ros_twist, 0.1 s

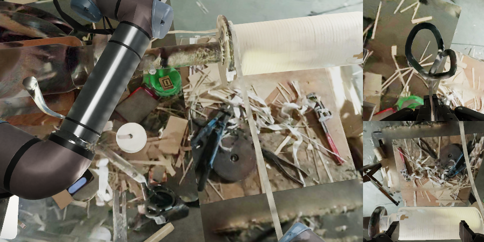R 372 -463 442, 50 -1 -87, 2 100 0, 88. L 799 30 229, 8 -17 -98, 35 -92 19, 6. Camera 123 -5 1153, 34 -4 -94, -11 -99 0

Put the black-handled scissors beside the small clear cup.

right_twist: {linear: {x: 0.000, y: 0.000, z: 0.000}, angular: {x: 0.00, y: 0.00, z: 0.00}}
right_gripper: {position: 0.088}
left_twist: {linear: {x: 0.049, y: -0.030, z: -0.280}, angular: {x: 0.41, y: -0.05, z: -0.40}}
left_gripper: {position: 0.000}
